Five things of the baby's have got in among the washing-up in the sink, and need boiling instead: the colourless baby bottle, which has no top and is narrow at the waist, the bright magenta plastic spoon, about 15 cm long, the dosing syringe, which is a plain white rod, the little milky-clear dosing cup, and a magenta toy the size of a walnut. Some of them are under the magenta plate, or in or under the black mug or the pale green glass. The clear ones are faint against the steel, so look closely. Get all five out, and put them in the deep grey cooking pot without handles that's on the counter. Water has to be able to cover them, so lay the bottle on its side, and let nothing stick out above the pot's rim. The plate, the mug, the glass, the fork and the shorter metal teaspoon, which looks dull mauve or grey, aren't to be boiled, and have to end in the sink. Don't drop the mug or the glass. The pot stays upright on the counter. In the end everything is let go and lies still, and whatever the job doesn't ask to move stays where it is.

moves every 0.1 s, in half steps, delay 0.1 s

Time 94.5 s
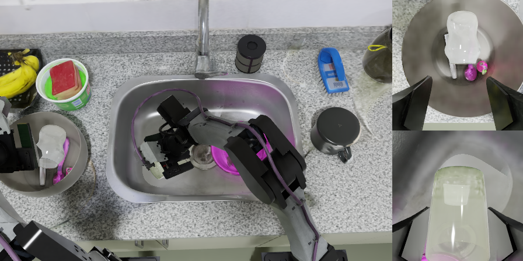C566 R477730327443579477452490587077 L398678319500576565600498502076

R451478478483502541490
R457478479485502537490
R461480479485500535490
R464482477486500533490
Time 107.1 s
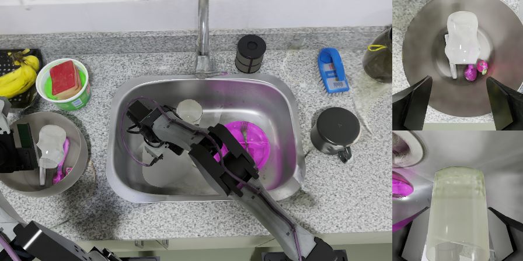C566 R494736368532584544424494565078 L397678319500576565600498502076

R525482492498496476490
R519484491499496482490
R513488493499498488490
R509494493499498492490
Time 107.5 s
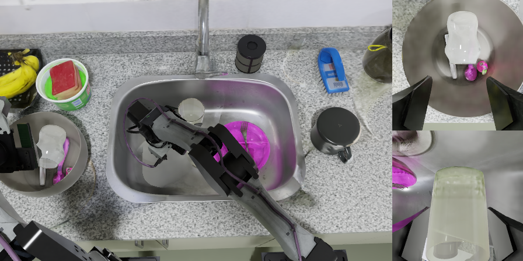C566 R496734367538581545423501564078 L397678319500576565600498502076

R504496494
R502498496
hold
hold
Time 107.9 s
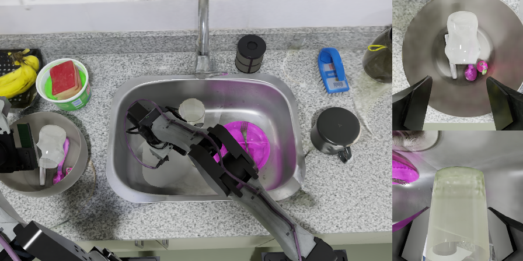C566 R497734367540580545422503563078 L397678319500576565600498502076

hold
R500512498
R500522498
R498530498
R498528500
R498534500
R498536500
R496538502
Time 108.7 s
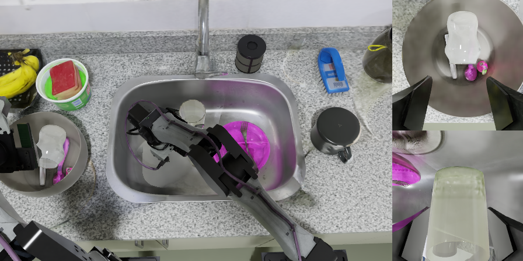C566 R497736366541580544422505563078 L397678319500576565600498502076

R496538502
R496538502
R494532502
R494526502
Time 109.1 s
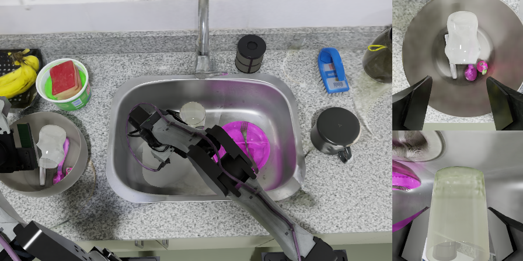C566 R497739366541580544422505563078 L397678319500576565600498502076

R494520504
R494518504
R494518504
R496518504
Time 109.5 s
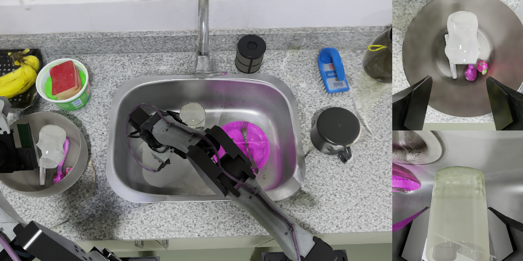C566 R497740366540580544422505563078 L397678319500576565600498502076

R496516502
R496510502
R498504502
hold
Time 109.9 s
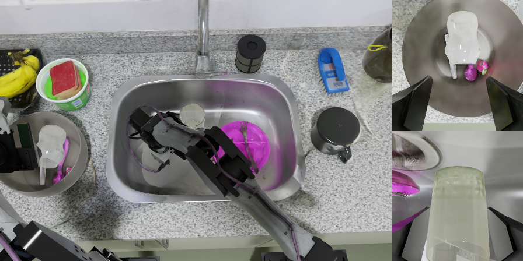C566 R497742366540580545422504563078 L397678319500576565600498502076

hold
hold
hold
R500500498500500500514 L500500500500500500490
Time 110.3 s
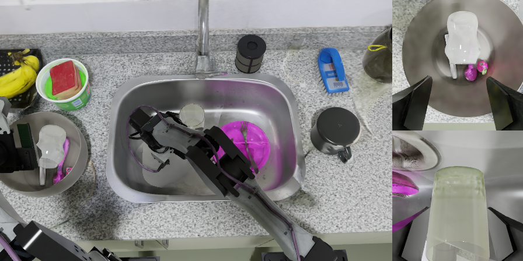C566 R497742366540580545422503563078 L397678319500576565600498502076

R500498500500500500510 L500502500500500500490
R500500500500500500509 L500500500500500500494
R498500498
R498502498
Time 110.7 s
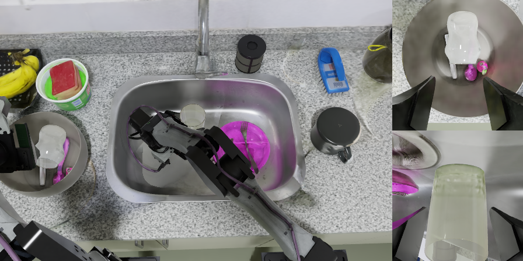C566 R497741367540579546422503563086 L397678319500576565600498502067

R498502498
R498502498
R498502498
R498502498
R498502498
hold
R487478483
R474454470
R467434460
R469408456500504504500
R473384460503508508500
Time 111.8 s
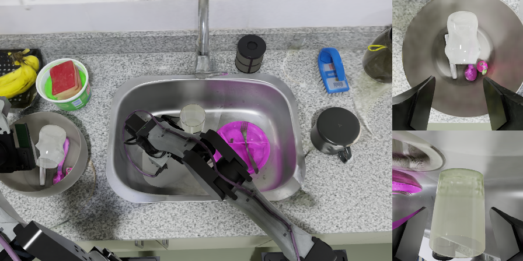C566 R493740361541579545421506561086 L397678319500576565600498502067

R480372467505512512500
R514380471507520519500
R546398471505526520500
R566420473503528520500
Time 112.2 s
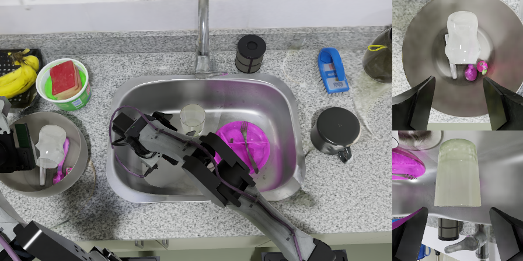C566 R492724356538580546425498566086 L397678319500576565600498502067

R566430477504530524500
R569434483506534528500
R565438487508534529500
R561434484508536531500
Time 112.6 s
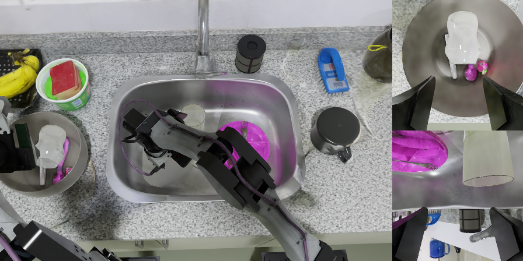C566 R503715351539582542435493575086 L397678319500576565600498502067

R561434482508538533500
R554444480506536530500
R560444478506538530500
R564446474506540530500
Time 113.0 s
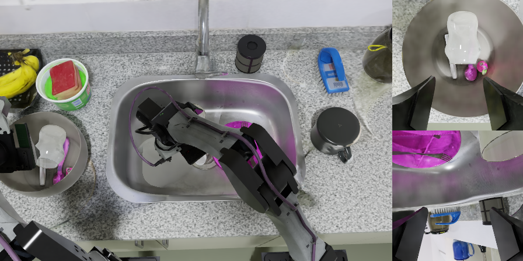C566 R512707349535585539449483584086 L397678319500576565600498502067

R556456474504534526500
R554456476504536526500 L530498504498506502500
R554456474502536528500 L560496506496510504500
R552462472500534526500 L572496505494512504500
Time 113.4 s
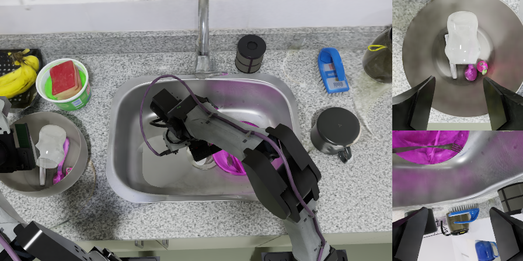C566 R520701346532588535466476591086 L399677320500575566600500500067

R554462470500534524500 L586500504492514503500
R554464468500534524500 L586508498488514503500
R557468462498534522500 L594512497484514503500
R544474469497526518500 L567514491486508501500
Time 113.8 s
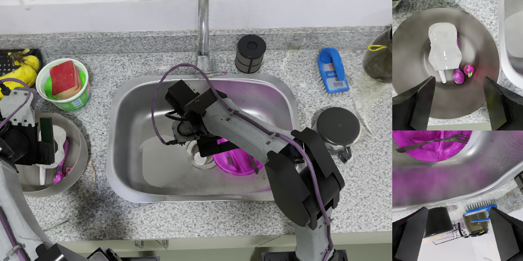C566 R527696343528590533483471594086 L413674324504576565599505488067

R542474471499526518500 L565516489486508501500
R544476467499528520500 L571522489486510503500
R555474462498532522500 L589522490484516505500
R544476471499526518500 L567518489488512503500
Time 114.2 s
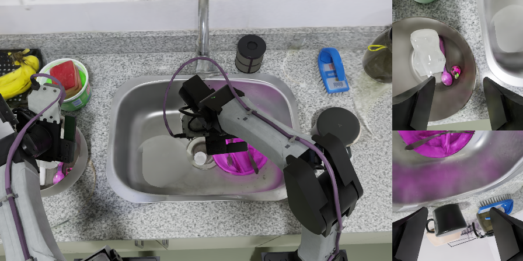C566 R534693340525592530497469595086 L426674325508578562597508478067

R542476471501526518500 L559524488488510503500
R542480469499526520500 L563536488486512503500
R551480464498530522500 L583542492486520505500
R538480473501524520500 L561532492490514503500
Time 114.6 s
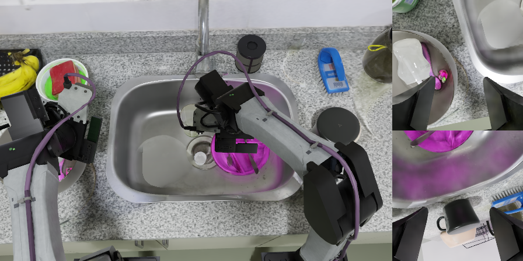C566 R540690338522593529511468594086 L437676325513581557594509466067

R536480471501524520500 L550536496492512505500
R538484469500524522500 L552544500494514506500
R549484465500530524500 L568556505494520506500
R538484473501524520500 L548542507498514504500
